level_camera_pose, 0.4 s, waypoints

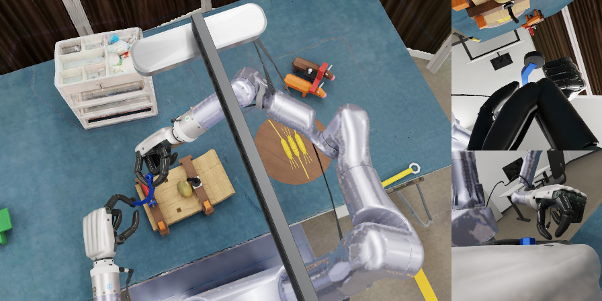R -164 1028 302, -21 13 -97, -84 48 25, 9, tips -11 100 105, -30 106 137, -31 74 86, -43 74 67, -58 71 57. L -207 1070 266, 78 16 60, -52 -37 77, 17, tips 18 98 113, 43 109 139, 34 77 77, 47 83 63, 62 81 51. Camera 1262, 0 94 35, 100 0 0
R459757326479513403416548525009t500500500i500500500m500500500r500500500l500500500 L448767317578516560448463577017t500500500i500500500m500500500r500500500l500500500

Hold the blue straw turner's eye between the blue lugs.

R459757326479513403416548525000t500500501i500501500 L444767313578516560448463577022
